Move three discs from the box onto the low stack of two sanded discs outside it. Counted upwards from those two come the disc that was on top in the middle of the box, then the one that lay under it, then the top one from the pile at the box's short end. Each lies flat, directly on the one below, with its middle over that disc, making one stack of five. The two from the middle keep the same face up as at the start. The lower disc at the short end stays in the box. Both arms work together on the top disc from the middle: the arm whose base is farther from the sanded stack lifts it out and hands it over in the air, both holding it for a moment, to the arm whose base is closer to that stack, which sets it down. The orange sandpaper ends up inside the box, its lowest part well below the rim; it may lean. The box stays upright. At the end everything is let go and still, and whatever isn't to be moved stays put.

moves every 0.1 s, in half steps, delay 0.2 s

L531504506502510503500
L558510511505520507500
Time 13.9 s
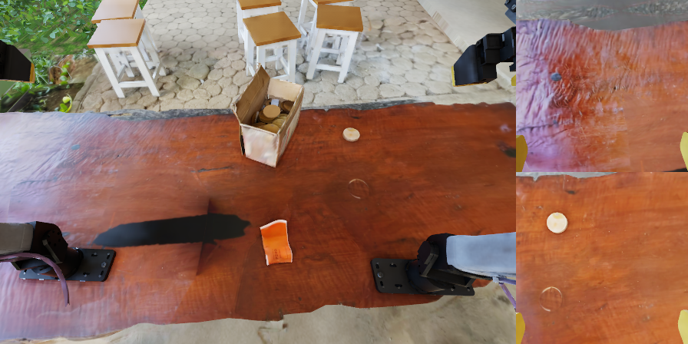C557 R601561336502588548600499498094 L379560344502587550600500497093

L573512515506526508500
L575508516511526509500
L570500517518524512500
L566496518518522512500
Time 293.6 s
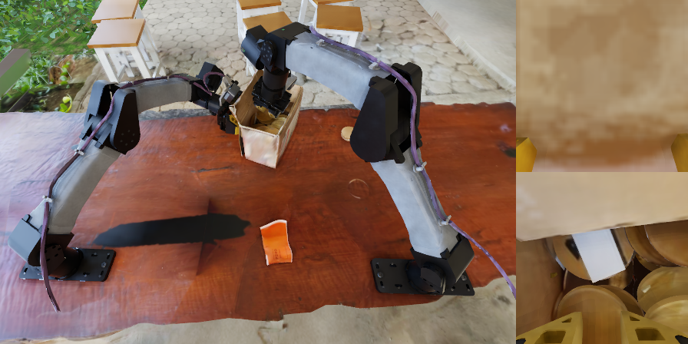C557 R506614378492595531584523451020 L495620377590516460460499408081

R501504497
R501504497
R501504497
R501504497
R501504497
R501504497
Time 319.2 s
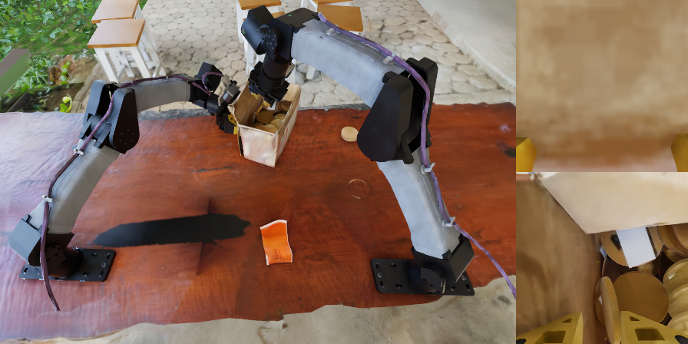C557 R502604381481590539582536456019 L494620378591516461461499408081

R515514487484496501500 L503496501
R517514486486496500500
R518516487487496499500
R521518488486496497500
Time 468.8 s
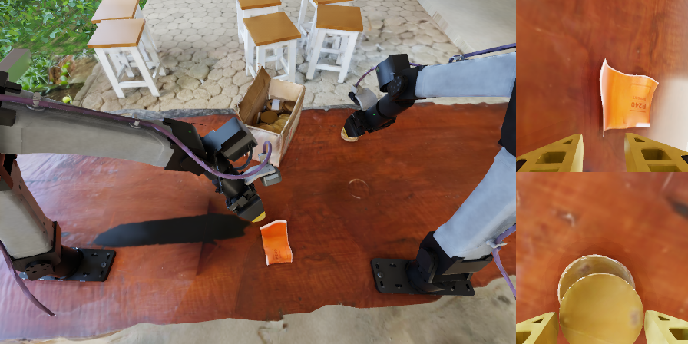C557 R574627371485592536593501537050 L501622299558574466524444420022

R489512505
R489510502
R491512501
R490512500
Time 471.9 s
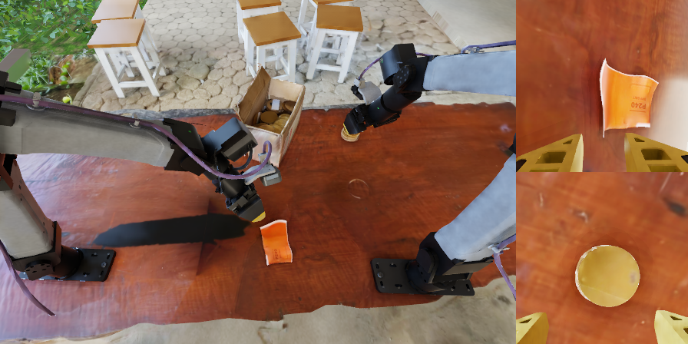C557 R573619368484592536593501537063 L501622299558574466524444420022

R504496502
R504504499
R504504499
R504504499
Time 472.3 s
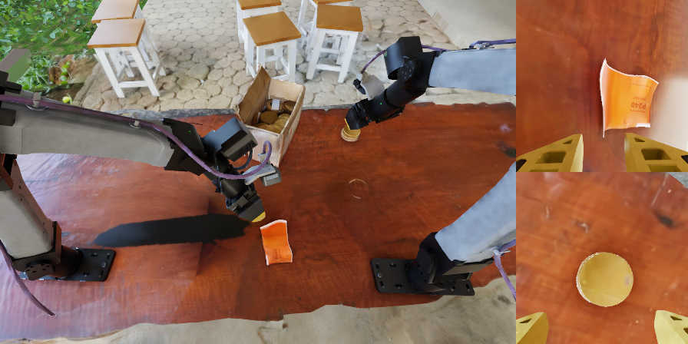C557 R573616369484591539593500537063 L501622299558574466524444420022

R504504499
R502504499
R502504499
R502504499
R501504497
R499504498
R499504498
R499504498
R499504498
R499504498
R499504498
R499504498
R500504500 L510514493
L520528486500502500500
L527540479
L529550475498504501500
L525556480
L520556486497500507500
L520548491
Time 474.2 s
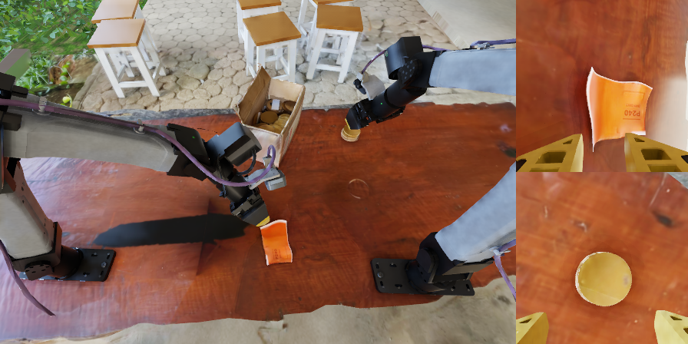C557 R574616369484591539593500537063 L504623296559573465521445419022

L520542491
L522540492
L522538492
L523538494
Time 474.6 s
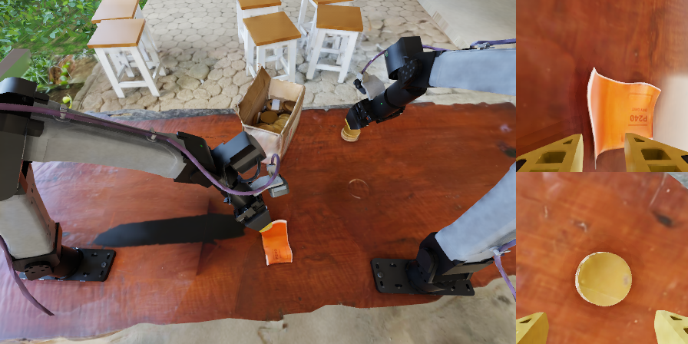C557 R574616369484591539593500537063 L505627294558573464521444420022

L523538494
L521534495
L520528498
L517522500
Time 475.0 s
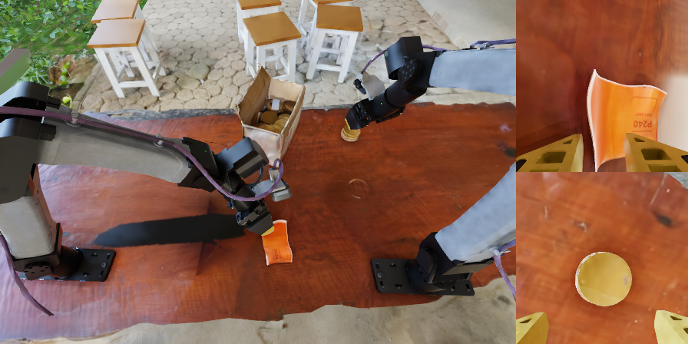C557 R574616369484591539593500537063 L506629293558573464521444420022

L517520500
L517520500
L516522501
L513518501
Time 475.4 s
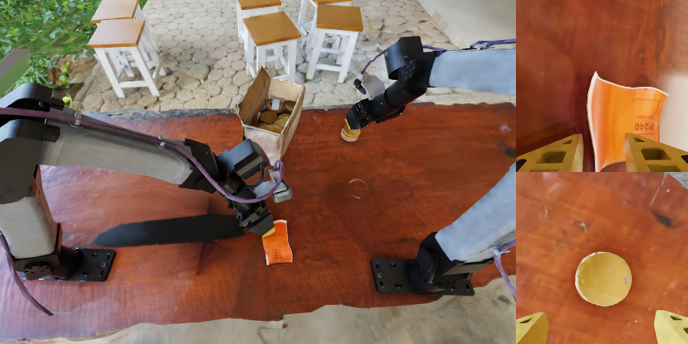C557 R574616369484591539593500537063 L507630293558573464521444420022

L507510500
L503504501
L500504500
L500504500
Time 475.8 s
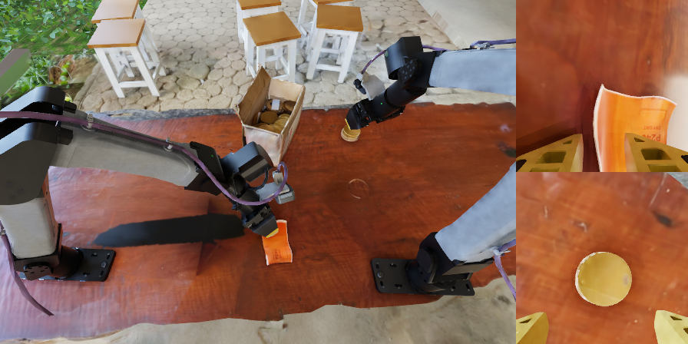C557 R574616369484591539593500537063 L509632293558574465522444420022

L499504498
L497504499
L496504498
L496504498
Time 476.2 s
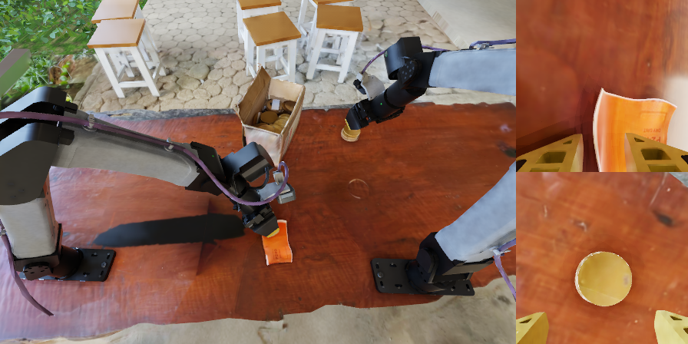C557 R574616369484591539593500537063 L509632293558574465522444420022

L496504498
L496504498
L497504499
L496504498
L497504499
L497504499
L496504498
L496504498
L497504499
L497504499
L497504499
L497504499498500501495
L497504499498500501495
L497502499498500501492
L497500499500500500492
L497500499500500500494
L497498499500500500495
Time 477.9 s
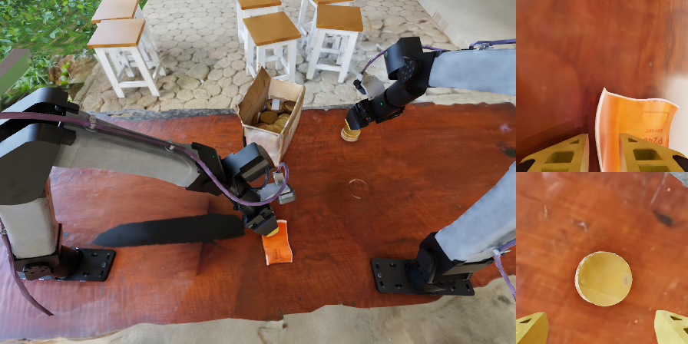C557 R574616369484591539593500537063 L509632293558574465522444420013

L497500499500500500495
L496500501500500500495
L496502501501500502495
L494502502501500502495
